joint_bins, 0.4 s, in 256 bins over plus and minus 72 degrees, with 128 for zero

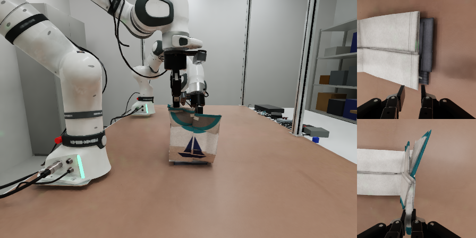R joints 31 -47 -20 -163 -18 117 20, 297 -472 245, 2 -3 -100, 11 -99 3, 12. L joints -43 50 -20 -87 3 161 119, 397 -187 88, 5 -48 -88, -8 87 -48, 30. Camera 331 -1159 340, -4 98 -21, 100 4 0

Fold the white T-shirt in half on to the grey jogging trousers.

134 166 159 152 131 117 163 0 158 106 112 100 119 126 146 89
